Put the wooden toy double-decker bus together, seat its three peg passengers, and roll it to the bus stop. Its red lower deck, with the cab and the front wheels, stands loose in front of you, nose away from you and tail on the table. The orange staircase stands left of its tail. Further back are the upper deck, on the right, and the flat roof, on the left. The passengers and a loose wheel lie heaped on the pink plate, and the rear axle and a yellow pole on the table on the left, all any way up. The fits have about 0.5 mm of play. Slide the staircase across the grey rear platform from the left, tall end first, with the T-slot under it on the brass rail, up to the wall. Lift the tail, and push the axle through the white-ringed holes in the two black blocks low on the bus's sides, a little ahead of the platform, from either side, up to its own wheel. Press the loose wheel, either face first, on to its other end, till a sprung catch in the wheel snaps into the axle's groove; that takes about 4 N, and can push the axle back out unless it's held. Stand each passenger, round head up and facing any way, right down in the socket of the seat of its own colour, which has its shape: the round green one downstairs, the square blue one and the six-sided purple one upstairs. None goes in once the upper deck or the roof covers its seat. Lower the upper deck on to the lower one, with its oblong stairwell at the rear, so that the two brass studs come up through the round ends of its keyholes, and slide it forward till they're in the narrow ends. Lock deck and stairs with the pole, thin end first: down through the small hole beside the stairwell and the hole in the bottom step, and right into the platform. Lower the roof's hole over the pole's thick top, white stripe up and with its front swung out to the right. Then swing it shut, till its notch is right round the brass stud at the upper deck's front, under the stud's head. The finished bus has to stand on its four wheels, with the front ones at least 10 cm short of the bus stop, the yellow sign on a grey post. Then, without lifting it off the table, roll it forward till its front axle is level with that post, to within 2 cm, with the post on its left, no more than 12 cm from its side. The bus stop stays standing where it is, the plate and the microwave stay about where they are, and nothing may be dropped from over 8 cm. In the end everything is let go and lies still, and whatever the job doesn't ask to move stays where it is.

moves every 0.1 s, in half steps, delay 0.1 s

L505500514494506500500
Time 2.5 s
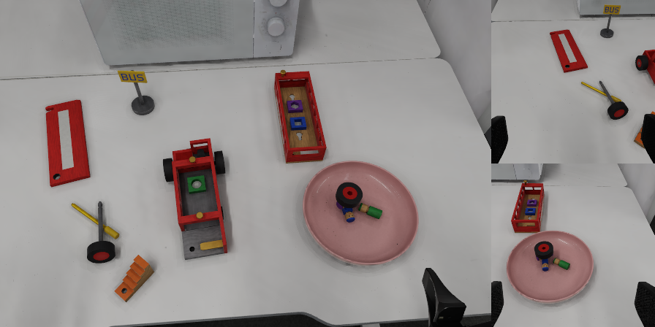C557 R567608286498550587600498503100 L414608274498550586600499503100

L511500529486512499500
L522504553478522501500
L531502569474526501500
L539506578474528503460
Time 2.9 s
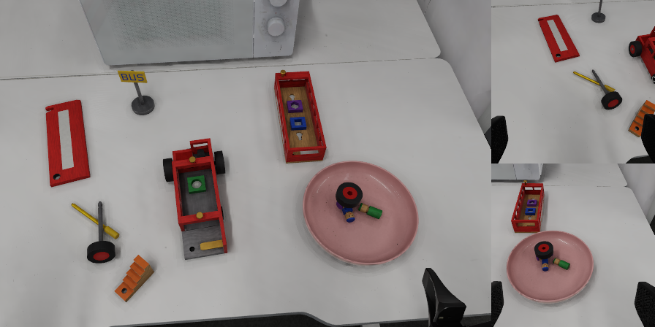C557 R567608286498550587600498503100 L417611279505560580600499495100

L543510578476526505460
L537508562484522503460
L542514556486520503473
L545522558484522507486
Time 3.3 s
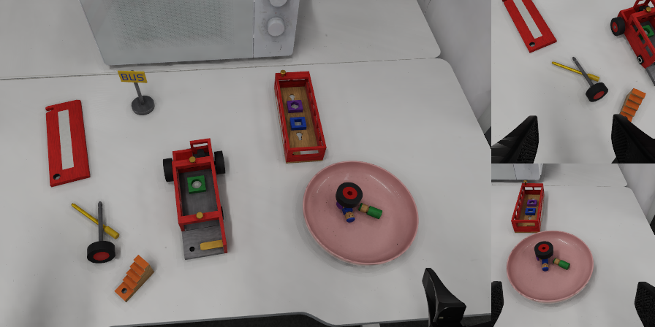C557 R567608286498550587600498503100 L423615289514573567598499481049

L548522556484520505500
L550530552486520505500
L554536548486520505500
L558540547484522507500
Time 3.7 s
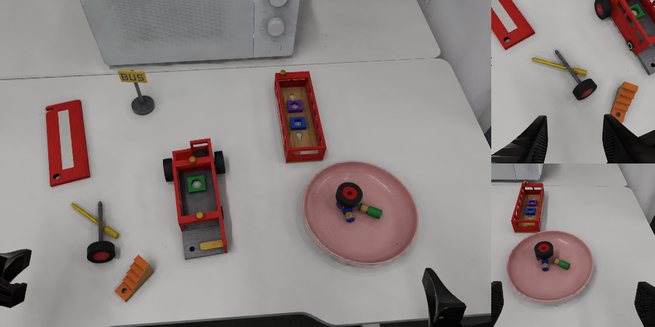C557 R567608286498550587600498503100 L430621296518581556595499470040

L560544541486520507500
L560548537486520507500
L561554533488520507500
L543534526492514506500
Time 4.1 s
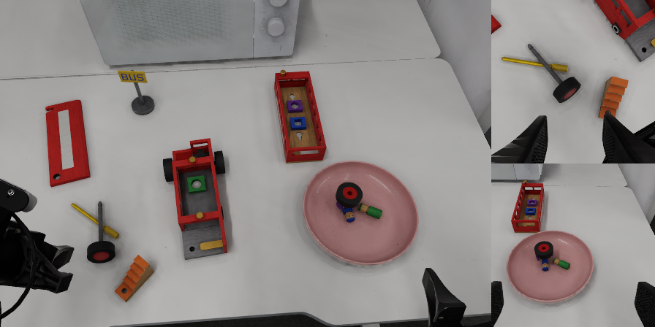C557 R567608286498550587600498503100 L440632301520589541590500457040

L545538520492514506500
L549544518492516506500
L557558517490518508500
L541540514494514506500
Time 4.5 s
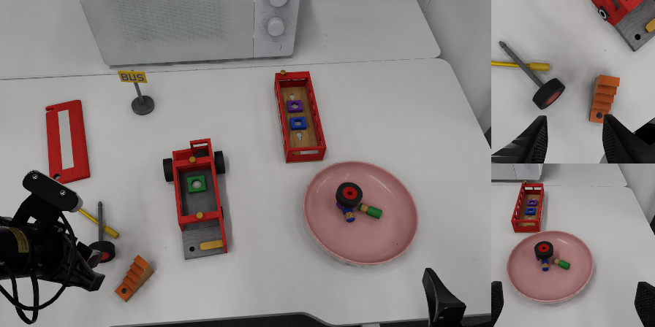C557 R567608286498550587600498503100 L446640302519592533587500451040

L542540510494514506500
L540542508494514506500
L542546506494514506500
L538542506496512506500
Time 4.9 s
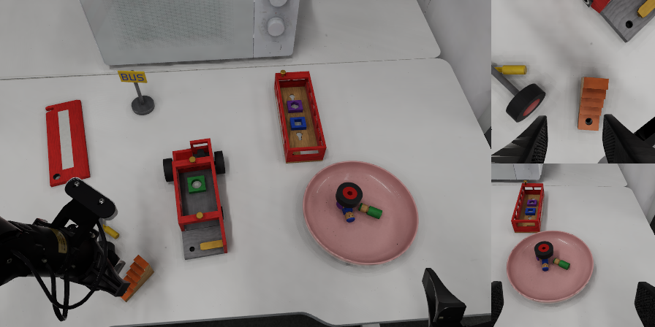C557 R567608286498550587600498503100 L451648302517595525583500444040

L528526507498508502500
L522520507500506502500
L518518507
L518520507500504500500
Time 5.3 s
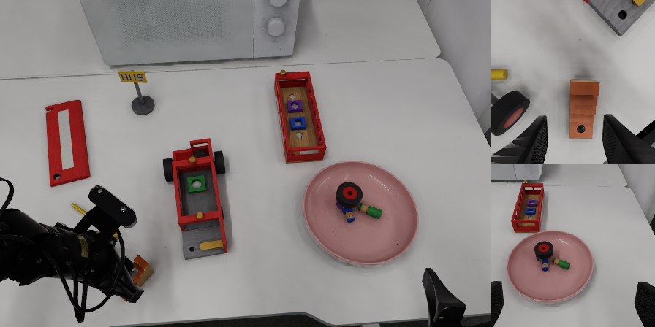C557 R567608286498550587600498503100 L454654301515596522580501441040

L516518507
L514516505500504500500
L514516503
L514516503500504500500
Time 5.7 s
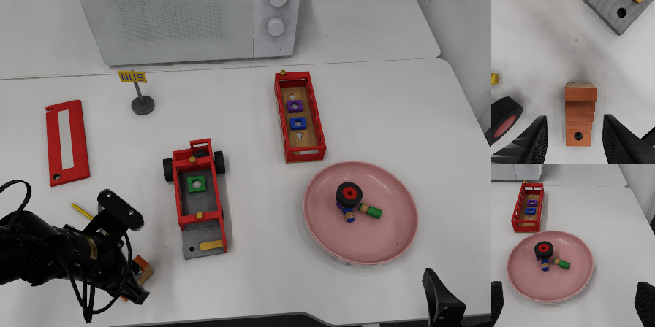C557 R567608286498550587600498503100 L456657302515597521580501440040

L512516503500504500500
L510512500
L508506502
L508504502
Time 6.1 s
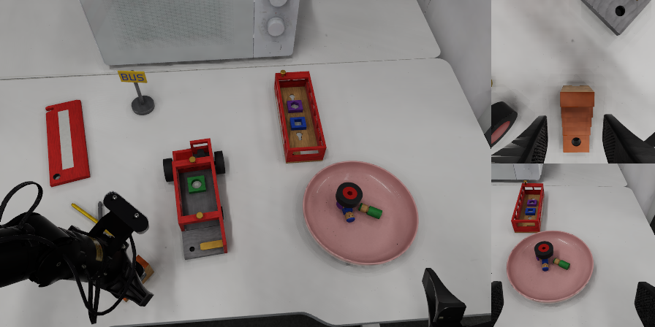C557 R567608286498550587600498503100 L456659302515597520579501438040

L506502500
L506502500
L506502500
L504502500
hold
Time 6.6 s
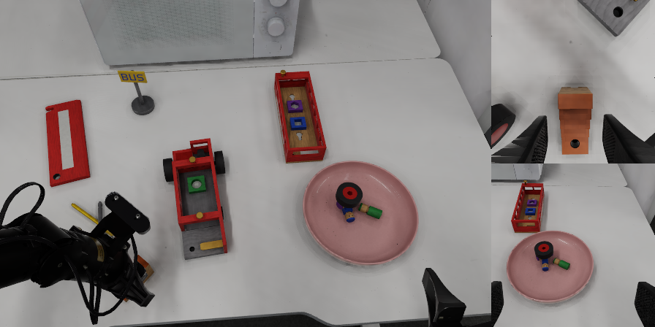C557 R567608286498550587600498503100 L457659302515597520578501438040

hold
hold
L504512504
L504522506
L506526506
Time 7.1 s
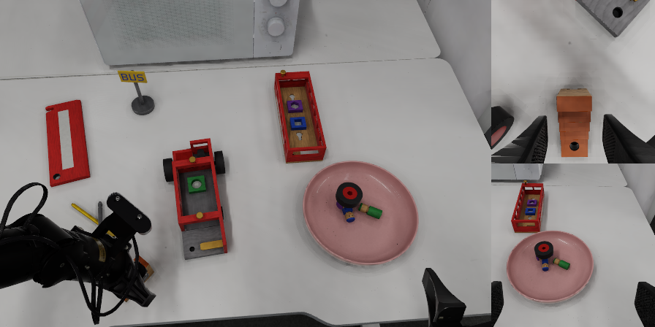C557 R567608286498550587600498503100 L457660302515597520578501438040

L504522506
L502520504
L500518500
L498520498
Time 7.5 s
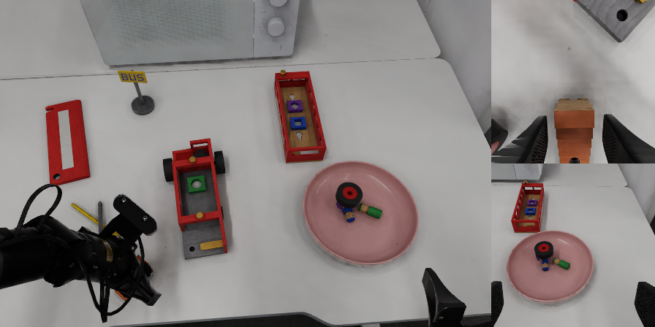C557 R567608286498550587600498503100 L458664303515597521578501438040

L496520498
L496514496
L496510496
L496508496
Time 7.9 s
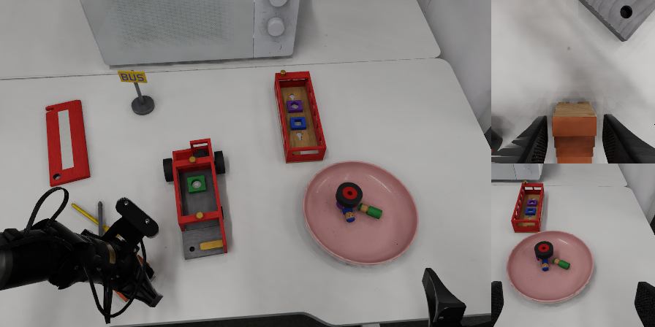C557 R567608286498550587600498503100 L458666303515597521578501438040

L496506498
L496504496
L496504496
L496502496
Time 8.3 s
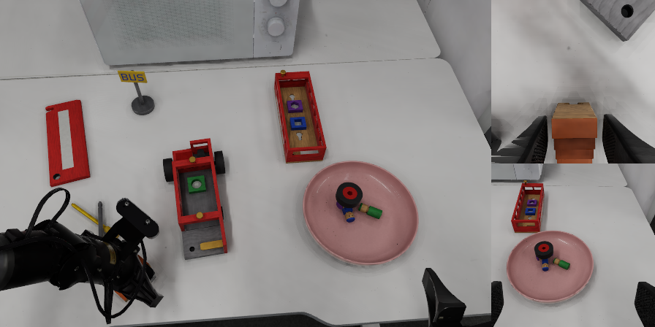C557 R567608286498550587600498503100 L459667303515597521578501438040

L496502496498500500479
L496502498500500500479
L498502498500500500490
L496500500500498500494
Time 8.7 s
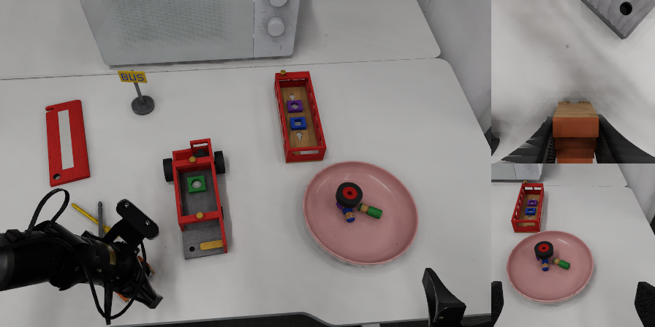C557 R567608286498550587600498503100 L458667303516597521578501437026

L496500500500498500494
L498500500500498500494
L498500500500500500504
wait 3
L500476498
L500450498
L514448507502516502500
L531456519504530504500
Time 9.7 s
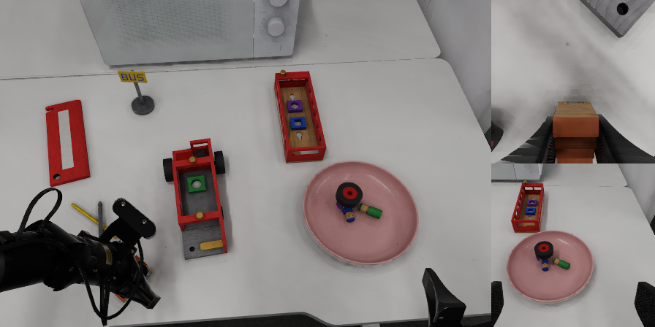C557 R567608286498550587600498503100 L458664302515597520578500438026

L545468532508544504500
L553474534508550504500
L555484530506550504500
L555488526506550504500
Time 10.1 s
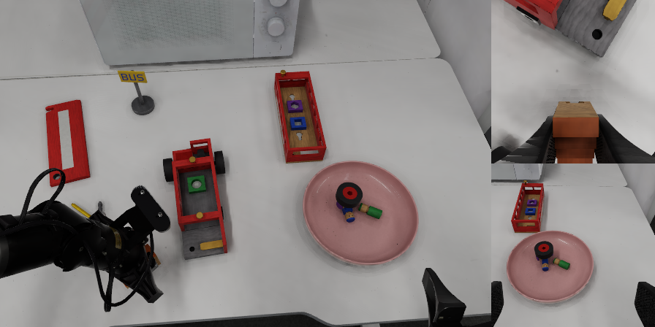C557 R567608286498550587600498503100 L463660306517597519563505422026

L555488524506550504500
L555488522506550502500
L541490516504536502500
L537492514504532500500
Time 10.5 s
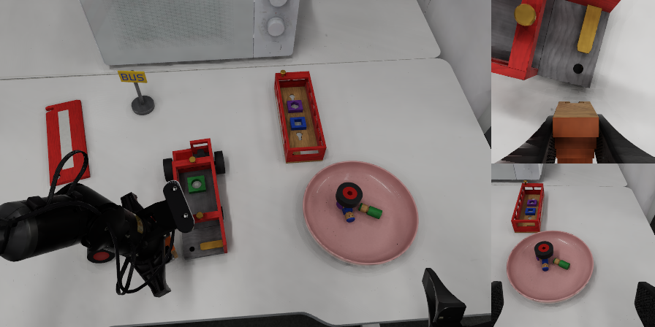C557 R567608286498550587600498503100 L470659310519597517540508409026

L538492512502530500500
L537492514502530500500
L532498511502522500500
L524504507502514498500
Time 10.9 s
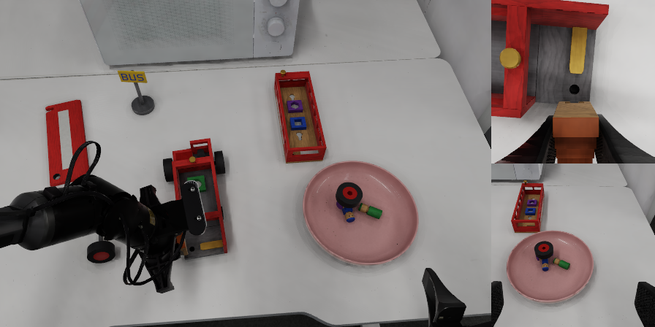C557 R567608286498550587600498503100 L474660312521596516525510404026

L520506505502510498500
L522506507502508498500
L522506509504508496500
L522504511504506496500
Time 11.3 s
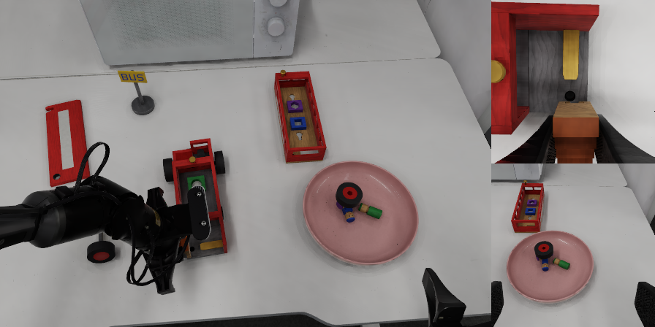C557 R567608286498550587600498503100 L475662312521597514520510402026

L519498513504504496500
L518494511
L518490509
L518490509
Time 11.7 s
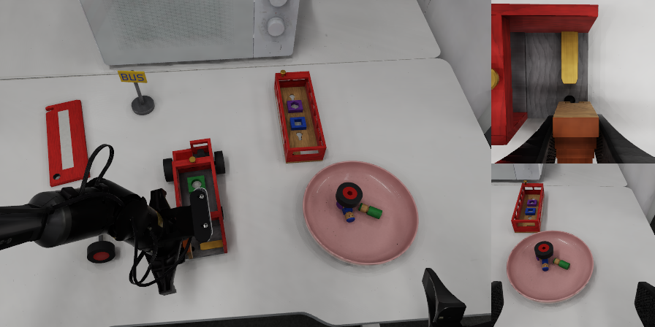C557 R567608286498550587600498503100 L476664312521597514518510402026

L516490509
L516490509
L514492507
L508494504
L504498502
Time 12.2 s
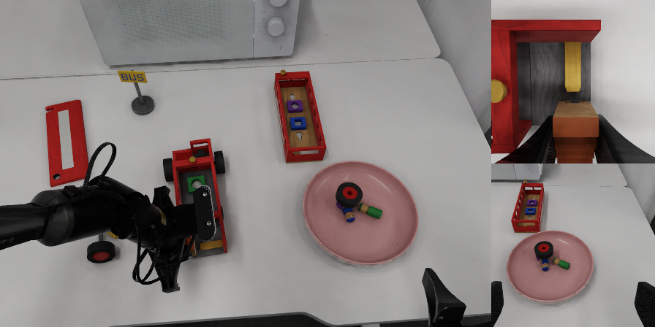C557 R567608286498550587600498503100 L477663313522596515518511402026

hold
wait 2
L500502500
L502504502
L502508502
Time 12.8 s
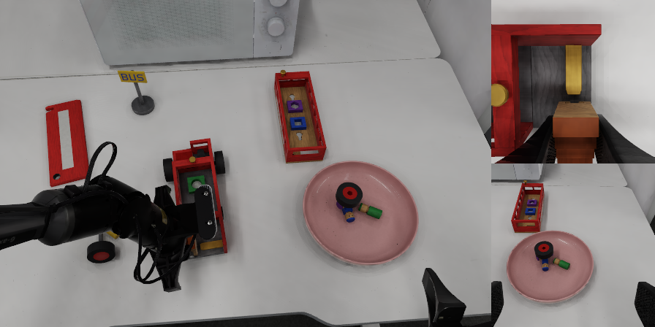C557 R567608286498550587600498503100 L478663313523596515518511402026

L502508504
L502506502
L502502504
L504502502
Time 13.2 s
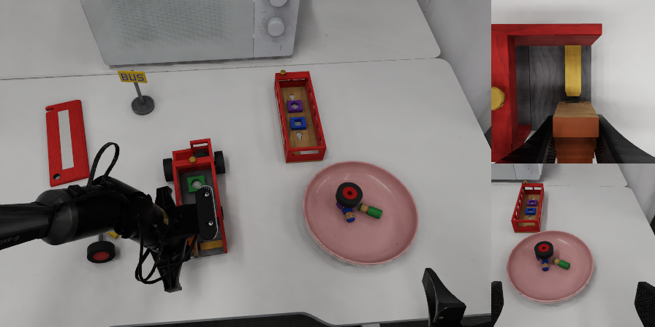C557 R567608286498550587600498503100 L478664313522596514518511402026

L506502502
L508502502
L510502502
L508502504
L504502504
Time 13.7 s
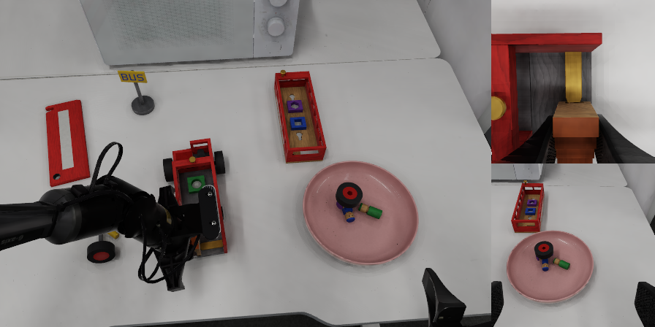C557 R567608286498550587600498503100 L479664314523596515517511402026

L502502502
L502502498
L502504496
L502504496
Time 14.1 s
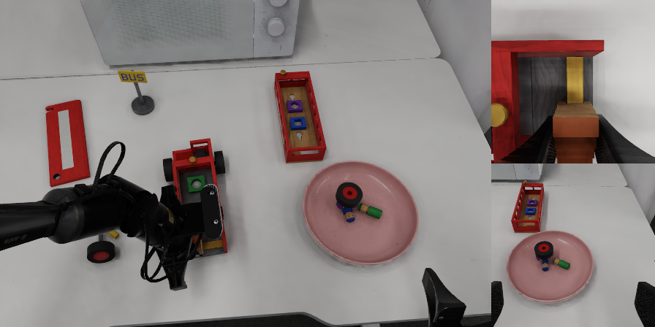C557 R567608286498550587600498503100 L480664314523596515517511402026

L502502500
L502502502
L504502502
L506502500
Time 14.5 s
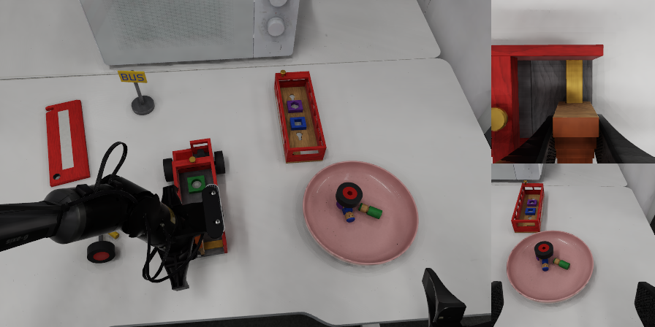C557 R567608286498550587600498503100 L481664314523596515518511402026

L504502500
hold
L496502498
L496502498
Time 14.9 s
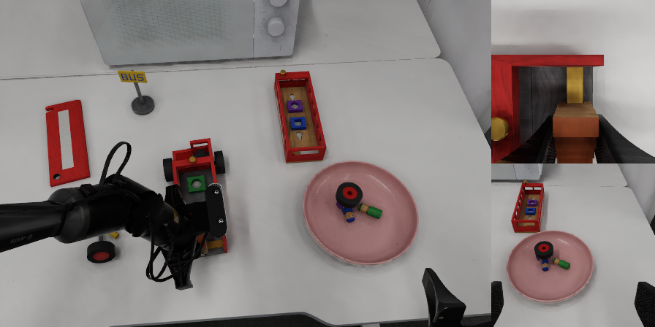C557 R567608286498550587600498503100 L482664314524596515518511402026

L496502498
L496502498
L496502498
L496502498
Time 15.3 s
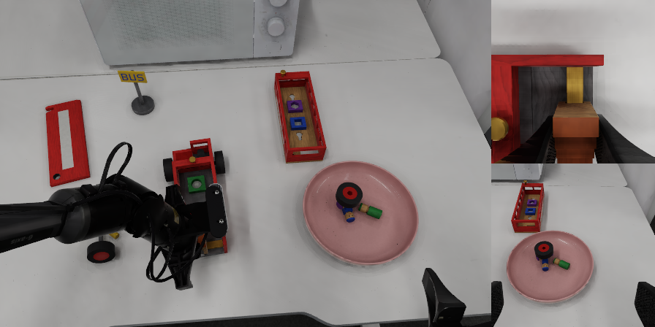C557 R567608286498550587600498503100 L482664314523596515518511402026

L496502498
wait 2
L498502500500500500514
L498502500500500500510
L498502500500500500505
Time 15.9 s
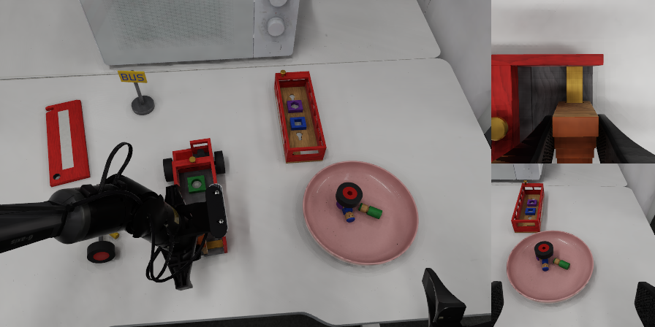C557 R567608286498550587600498503100 L482664314523596515518511402033

hold
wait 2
L488496497498498510500
L476492495497498518500
L468490495495496524500
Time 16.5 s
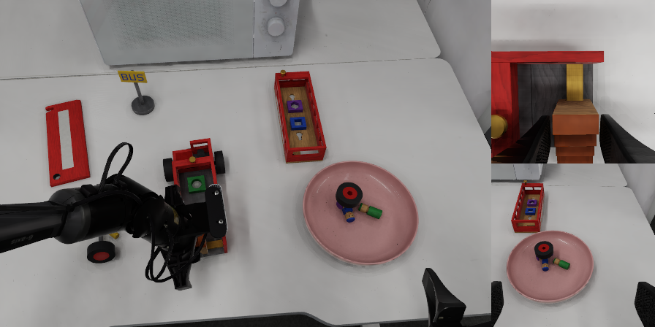C557 R567608286498550587600498503100 L480664314519597515518511402036

L474486495497498524500
L482484497497498520500
L488486499499498514500
L490488500499498512500
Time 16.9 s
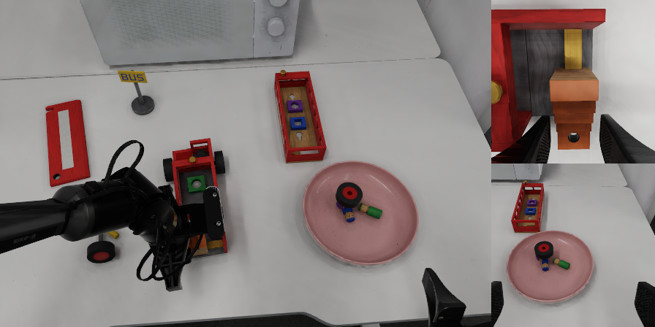C557 R567608286498550587600498503100 L475663313507599512517510402036

L490488498499498512500
L490488498499498512500
L488490497499498512500
L496492500500498508500
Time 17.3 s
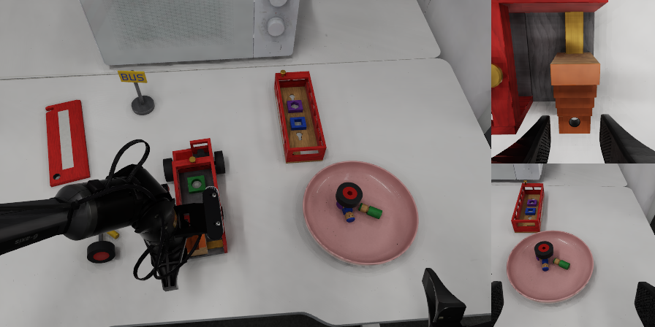C557 R567608286498550587600498503100 L473662312500599511517511402036

L502492500
L506494502
L506494502
L506494502500500500473
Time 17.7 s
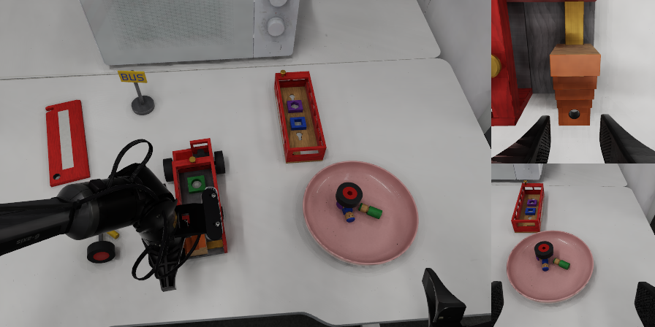C557 R567608286498550587600498503100 L472662312497599511517511402036

L506494502500500500473
L506496502502500500485
L504498500
hold
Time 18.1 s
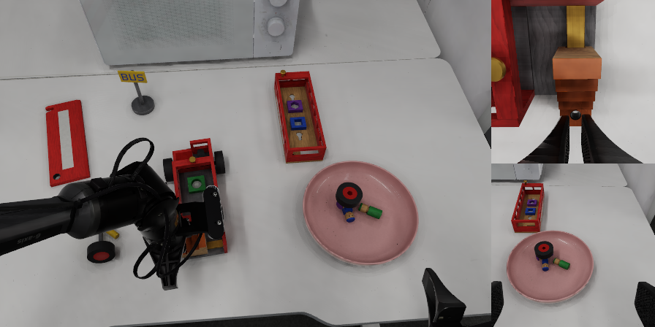C557 R567608286498550587600498503100 L472661312497599511517511402008

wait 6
L508502500
L516506503498500498500
L524506503
L528506503
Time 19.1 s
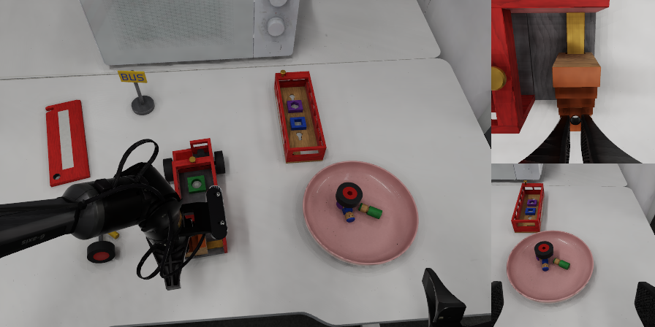C557 R567608286498550587600498503100 L474661313497599512517512402007

L530504501
L528502499
L522502497
L518502497
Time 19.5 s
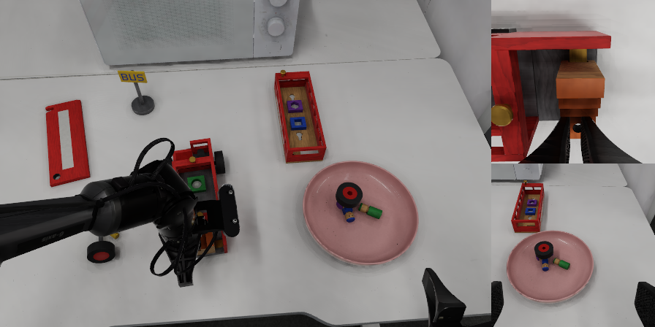C557 R567608286498550587600498503100 L478662314498599512516512402007

L516502497
L516500499
L516500499
L516502499
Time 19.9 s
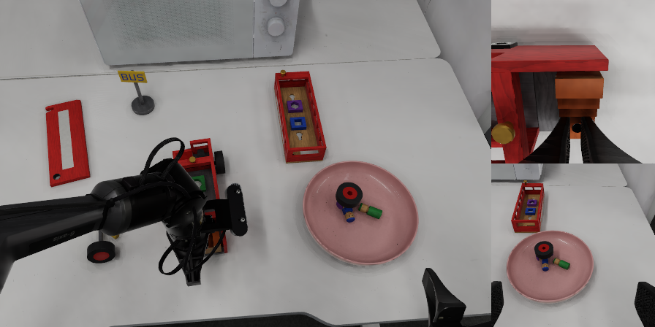C557 R567608286498550587600498503100 L481662314498599512516512402007

L510502496
L506502494
L506502494
L506502494
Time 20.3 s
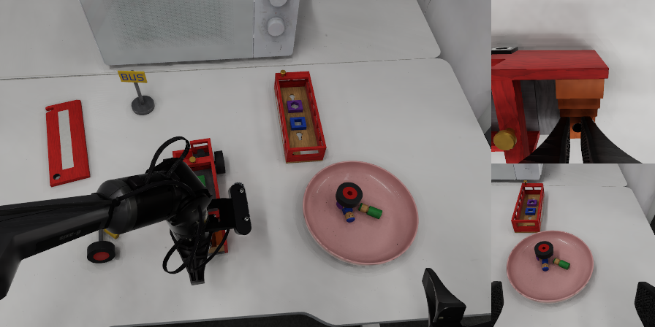C557 R567608286498550587600498503100 L482662315497599511517512402007

L506502496
L506502496
L504502496
L504500496
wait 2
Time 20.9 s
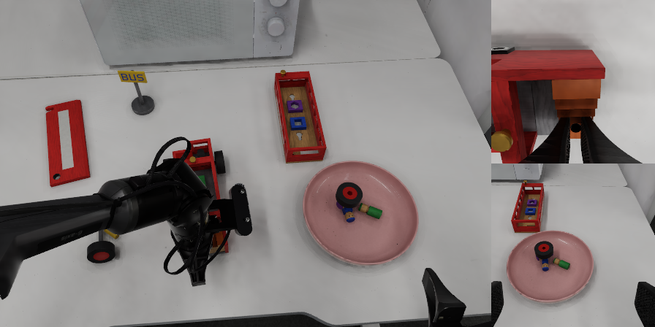C557 R567608286498550587600498503100 L482662314497599511517511402007

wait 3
R488496509500494502500 L490490500
R473490517500488504500 L480478499
R453482532502478508500 L478452499500498496500
R434474543503468512500 L476430499
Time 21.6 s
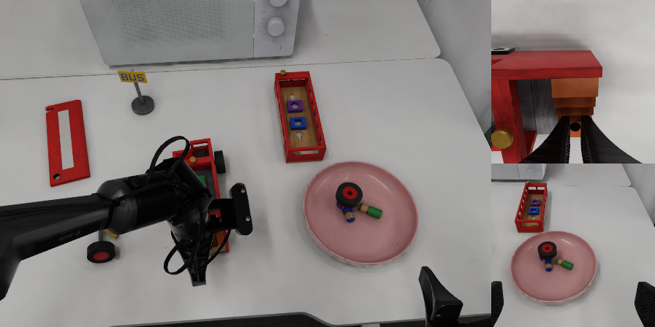C557 R565608287495550586600500506100 L483660314498599511517511402007

R446476536504474510500 L476442499
R442474537503474512500 L460452498496490492500
R438472541503474514500 L448454502497482484500
R436470543505474514500 L442458501495480482500
